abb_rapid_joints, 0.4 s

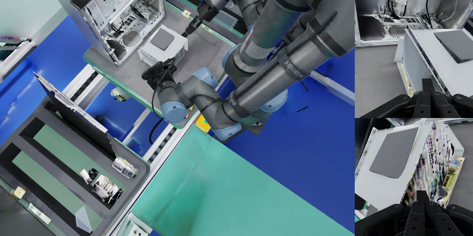R joints -38 -111 -137 28 100 47, 412 157 209, 32 69 -65, 27 -72 -64, 0. L joints -22 -86 -144 -63 37 94, 412 333 214, 65 -51 -56, -41 -86 31, 0. Camera 100 626 1044, 15 -19 -97, -81 -58 -1
T_ROB_R: MoveAbsJ [-38.1,-111.5,-137.3,27.6,100.1,46.8], vmax, fine, tool0;
T_ROB_R: g_MoveTo 0.2;
T_ROB_L: MoveAbsJ [-22.2,-85.7,-144.2,-62.6,37.2,94.3], vmax, fine, tool0;
T_ROB_L: g_MoveTo 0.0;

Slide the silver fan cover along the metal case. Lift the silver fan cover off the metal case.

T_ROB_R: MoveAbsJ [-38.0,-100.6,-135.3,15.3,100.3,46.9], vmax, fine, tool0;
T_ROB_R: g_MoveTo 0.0;
T_ROB_L: MoveAbsJ [-22.1,-76.2,-139.0,-77.4,37.3,94.4], vmax, fine, tool0;
